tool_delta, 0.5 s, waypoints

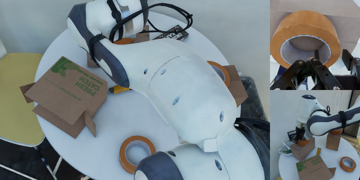R -18 652 638, -3 92 38, -100 0 -7, 46. Camera 824, 10 85 51, 99 -12 0

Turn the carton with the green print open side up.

R478500435500501500501
